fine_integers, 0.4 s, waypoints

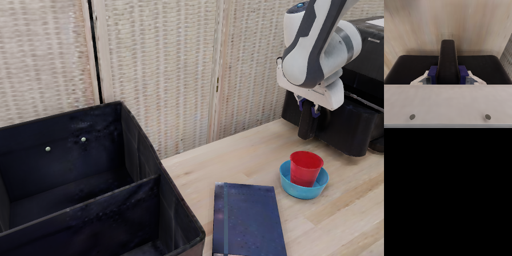R 455 -233 128, -1 -34 -94, 100 -2 -1, 33. Camera -88 508 551, 73 -47 -50, -54 -84 2
45499,-23302,12753,20598,20192,-3635,3284

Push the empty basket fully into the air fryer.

45435,-29921,13404,20572,20207,-3510,0
